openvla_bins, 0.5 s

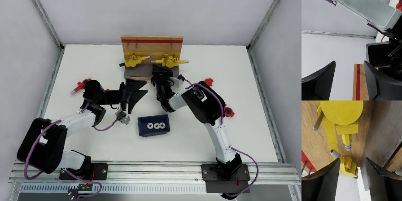R 25 -164 1080, 3 -79 61, 5 61 79, 45. L -27 -48 815, 100 -4 -4, 6 55 84, 54. Camera 938, 0 -50 -87

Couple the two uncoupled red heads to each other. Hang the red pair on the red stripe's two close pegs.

128 136 122 128 128 128 128 128 128 128 128 128 128 152
